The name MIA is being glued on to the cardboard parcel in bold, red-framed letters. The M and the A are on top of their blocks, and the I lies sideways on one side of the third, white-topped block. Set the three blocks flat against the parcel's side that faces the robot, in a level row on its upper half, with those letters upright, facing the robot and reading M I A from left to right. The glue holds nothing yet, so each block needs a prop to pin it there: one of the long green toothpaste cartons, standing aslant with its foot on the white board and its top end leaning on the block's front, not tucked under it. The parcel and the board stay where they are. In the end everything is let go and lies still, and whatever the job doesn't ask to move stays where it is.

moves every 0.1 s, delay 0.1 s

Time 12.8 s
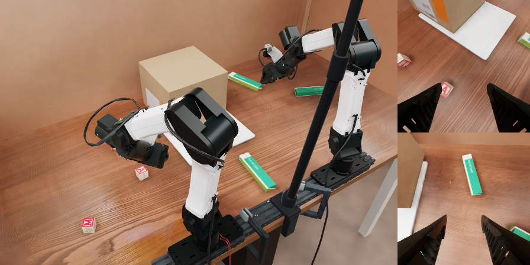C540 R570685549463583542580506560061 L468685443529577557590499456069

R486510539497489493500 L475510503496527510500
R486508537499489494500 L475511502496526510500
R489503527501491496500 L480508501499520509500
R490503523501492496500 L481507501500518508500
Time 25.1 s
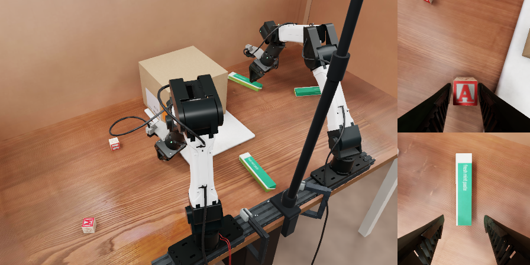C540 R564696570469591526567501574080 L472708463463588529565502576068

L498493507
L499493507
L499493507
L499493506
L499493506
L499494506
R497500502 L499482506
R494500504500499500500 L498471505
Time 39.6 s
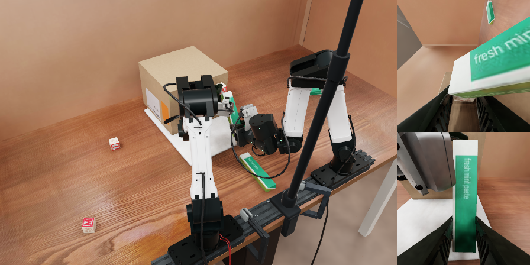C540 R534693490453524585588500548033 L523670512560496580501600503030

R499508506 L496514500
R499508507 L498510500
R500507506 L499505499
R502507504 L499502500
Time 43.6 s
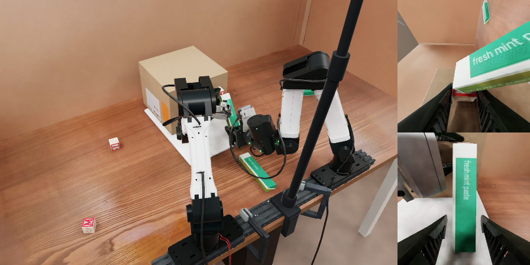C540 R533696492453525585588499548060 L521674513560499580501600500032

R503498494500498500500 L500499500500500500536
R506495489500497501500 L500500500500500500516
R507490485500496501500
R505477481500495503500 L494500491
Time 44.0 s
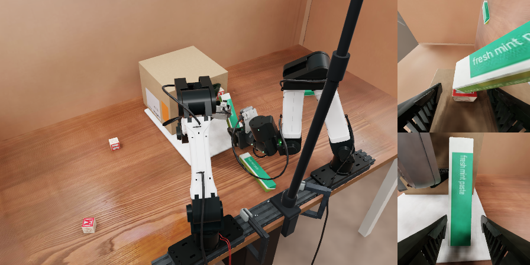C540 R536697490453527584587497549060 L521674512560499580501600500068

R504465482500495504500 L487500482
R509463489498500506500 L480500471499499499500
R513464496496505509500 L475495466500498498500
R519469504494511511500 L475488464497495494500
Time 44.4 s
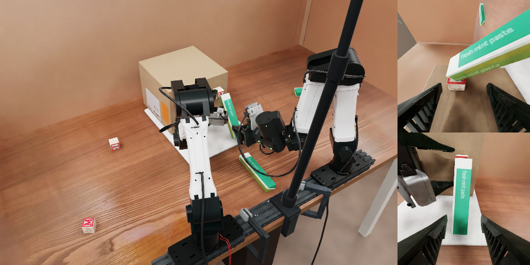C540 R541687487453529584587497550060 L515677503558501581502600498068

R523473510493515513500 L477489462492491489500
R515479508495512513500 L485489474493493490500
R515479514495515514500 L484490476493490488500
R520481521493518513500 L479493474491487486500
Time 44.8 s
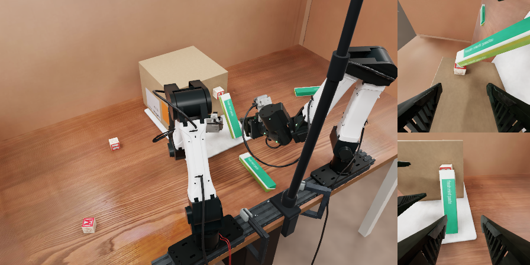C540 R549685489464533587593501537060 L511676493553503584512599489068

R522478528492522515500 L472495469488483484500
R518476531492523518500 L468494471488481483500
R516482533492523517500 L467496474488481482500
R516485534492522516500 L466498476488480481500
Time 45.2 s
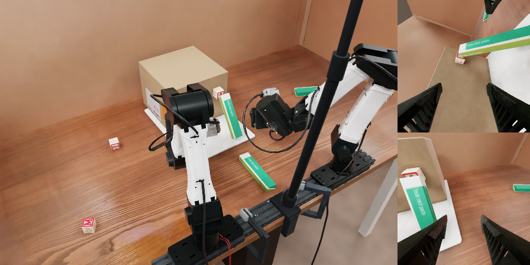C540 R557683498483539590599508515060 L503676484542508591527594480068

R515489534491522515500 L465500480488480481500
R513492533491520515500 L464500482489480481500
R512495532490520514500 L462500485490480481500
R513499532490519513500 L461501487491480481500
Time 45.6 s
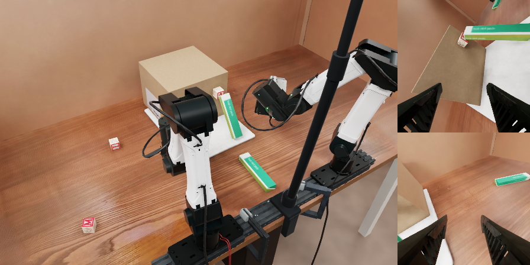C540 R567682510506548587598515485060 L491678477524517596550582473068

R512499532490520513500 L461501490491479481500
R513499532490519512500 L461502492491479481500
R513498531491519512500 L460502495492479481500
R513498531491520512500 L457499498494479482500
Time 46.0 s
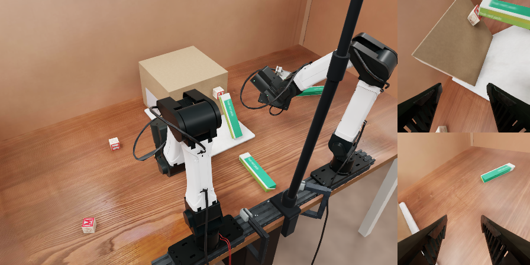C540 R576684520523559577591516461060 L481683474509528596570566474068

R514499531491520512500 L455496502495479483500
R514500532492520512500 L454493504495479484500
R516501531492520511500 L454492505495479484500
R516502531492520511500 L454492505496479485500
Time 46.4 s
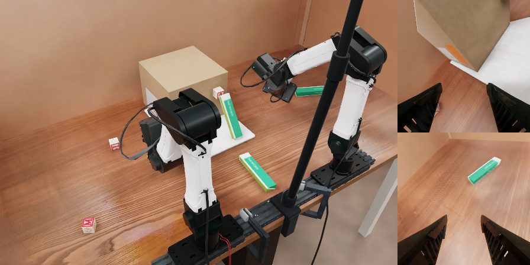C540 R583685528535568564580515441060 L470686474499538593584551480068

R517503531492520511500 L453491505496478485500
R518503531492521511500 L454494504496478485500
R519504530493521510500 L454497504495478485500
R519504530493521510500 L455501503494478484500
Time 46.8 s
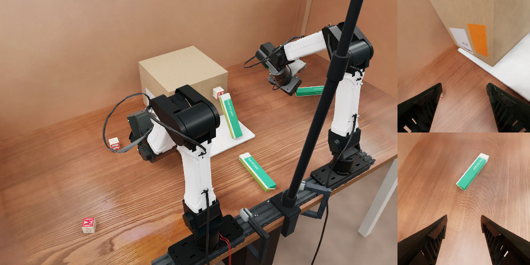C540 R593687537544577546563511423060 L458686475488546588593536494068

R520505529493521510500 L455505502493478483500
R521505530494521510500 L455506501494478484500
R521506530494521510500 L455507502494477484500
R520507528495520510500 L459508501494479485500
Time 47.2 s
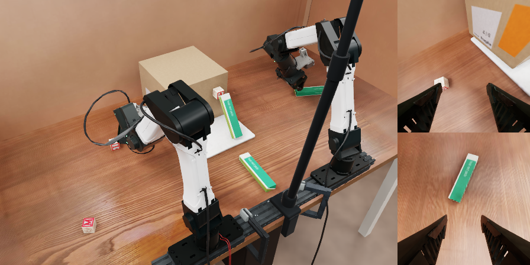C540 R602690546548584526542504410060 L446689476480558579598518511068

R512505521497515508500 L468506501496483489500
R509505516498513507500 L472504501497485492500
R507504514498511506500 L474505501497487492500
R508504514499511506500 L475506500497487492500
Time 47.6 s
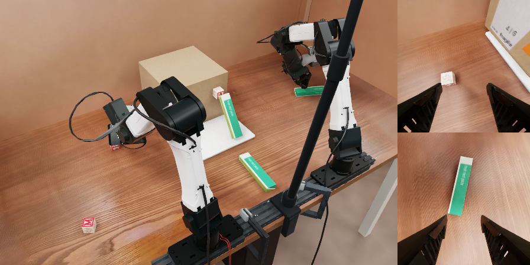C540 R608692551547587515528501404060 L439691476477565572597508523068

R508504512499510505500 L476505500497488494500
R504503509499507504500 L482504500498491496500
R502502508500506504500 L483503500499492497500
R502502507499506504500 L484504499498493497500
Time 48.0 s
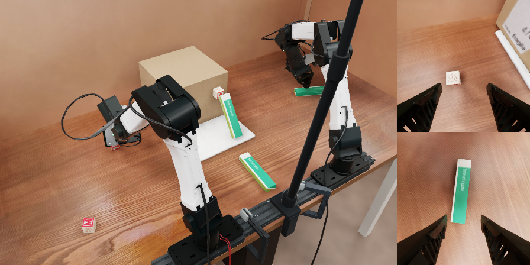C540 R611693554545589509520499402060 L435693476476569568595502531068

R504502507499506503500 L484504499498493497500
R505504507499506503500 L484504499498493497500
R504504506499506503500 L484504499498492497500
R503503505500505503500 L485503499498493498500
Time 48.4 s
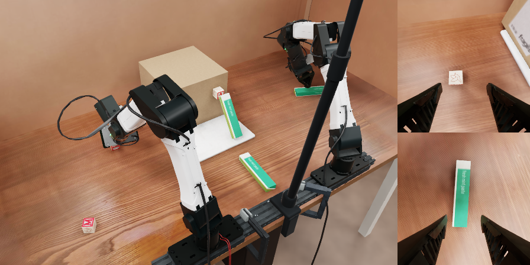C540 R614695555544590505515498401060 L433694476476571566594500535068

R500501504501504503500 L488502499499494499500
R498500503501502502500 L489501499499496500500
R497499503 L490501499499496500500
R498499503 L491501500499497500500
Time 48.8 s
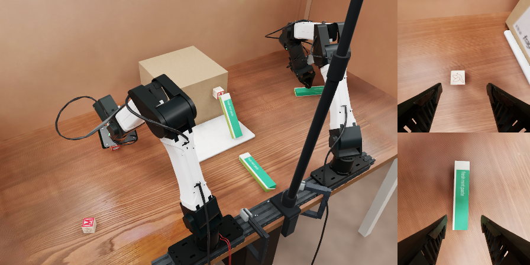C540 R614695555543590504514498401060 L432694476475572565593499536068

R498499503 L491501500499497500500
R498500502 L493501499
L496501499
L498500500
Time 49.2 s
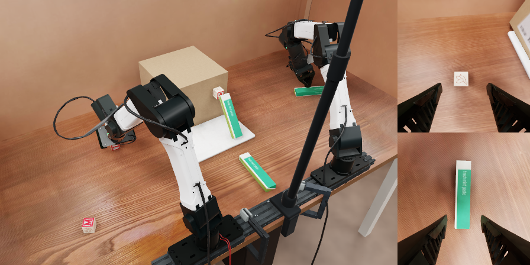C540 R614695556542590505513499401060 L430694476474572564592499538068

hold
hold
hold
hold
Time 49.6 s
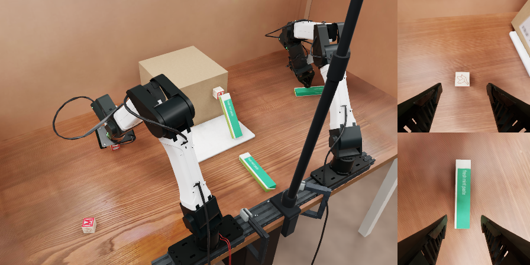C540 R614695556542591504513499401060 L430694476473572564592499539068

L496505504
L492509509
L493515509
L495515507
L497513505
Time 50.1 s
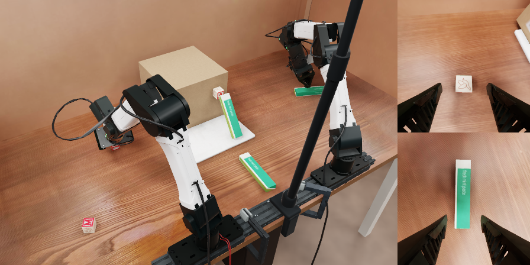C540 R614695556542591504513499401060 L428700478474573563592499539068

L498507505
L498505505
L498505505
L499506505
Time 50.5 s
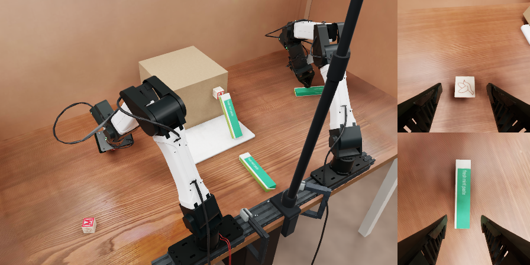C540 R614695556542591504513499401060 L427703479474573563592499539068

L500506504
L500506504
L500506505
L500504504
